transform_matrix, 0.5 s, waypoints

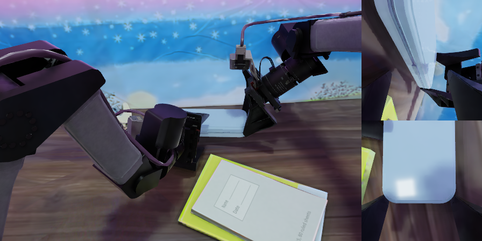R 442 -122 42, -3 74 -67, 97 -14 -19, 85. L 400 -11 44, 87 -31 -38, 36 -12 93, 78. Camera -110 38 532, 75 -1 -66, -2 -100 0
right matrix: 0.236 0.971 -0.028 0.442 0.659 -0.139 0.739 -0.122 0.714 -0.193 -0.673 0.042; gripper: 0.085
left matrix: 0.335 0.359 0.871 0.400 0.942 -0.116 -0.314 -0.011 -0.012 0.926 -0.377 0.044; gripper: 0.078

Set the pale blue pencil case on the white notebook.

right matrix: 0.247 0.968 -0.037 0.450 0.626 -0.130 0.769 -0.122 0.739 -0.213 -0.639 0.034; gripper: 0.079
left matrix: 0.334 0.374 0.866 0.400 0.943 -0.138 -0.304 -0.011 0.006 0.917 -0.398 0.047; gripper: 0.080
